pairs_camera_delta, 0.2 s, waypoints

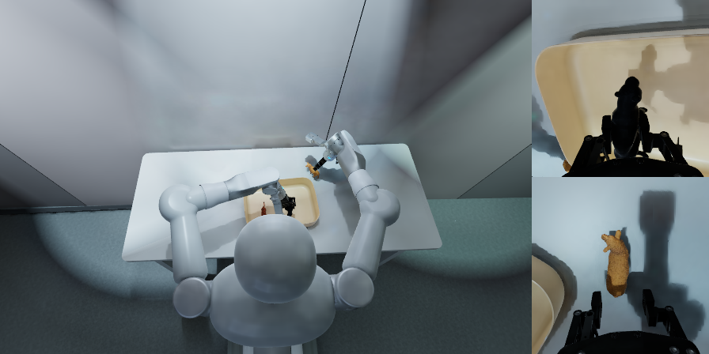R 265 -57 1386, -15 30 94, 72 -61 32, 42. L 107 136 1261, 37 47 80, -93 22 30, 26. Camera 1294, -1 -49 -87

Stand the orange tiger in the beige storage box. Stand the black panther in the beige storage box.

R: position x=-2 y=+5 z=+11 rotation rx=-0.4 ry=+0.2 rz=+0.5 grip=+1 | L: position x=+1 y=+7 z=+11 rotation rx=+0.0 ry=+0.2 rz=+0.0 grip=-26
